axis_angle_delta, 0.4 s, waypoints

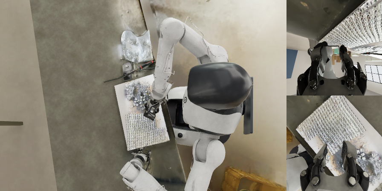R 310 82 154, 22 65 -73, 94 -35 -3, 39. L 303 317 116, -27 -40 -87, 86 -51 -3, 29. Camera 326 157 1356, 3 -16 -99, -99 -12 -1

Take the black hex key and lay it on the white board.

right position: 1.4 1.5 1.6; rotation: 0.84 -0.39 0.38 11.0; gripper: 4.0
left position: 2.6 -8.7 2.0; rotation: 0.29 -0.28 0.91 5.0; gripper: 2.2
